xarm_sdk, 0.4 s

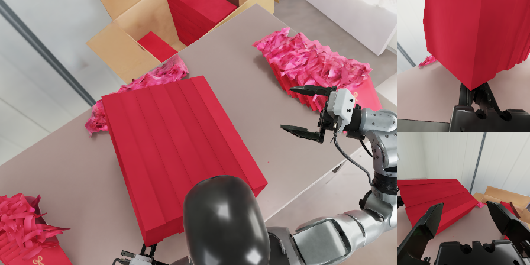R 262 -184 301, 54 84 0, 83 -54 17, 80. L 134 208 88, 87 -48 -3, -48 -84 -25, 0. Camera -15 -6 829, 47 4 -88, -23 -96 -17
right.set_servo_cartesian([262.2, -184.3, 301.1, 90.0, -80.3, 147.0])
right.set_gripper_position(836)
left.set_servo_cartesian([134.2, 208.4, 88.3, -96.9, -75.6, -112.2])
left.set_gripper_position(0)

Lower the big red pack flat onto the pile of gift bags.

right.set_servo_cartesian([262.2, -184.4, 300.8, 90.2, -80.2, 146.9])
right.set_gripper_position(844)
left.set_servo_cartesian([134.7, 207.6, 101.2, -86.8, -73.8, -121.9])
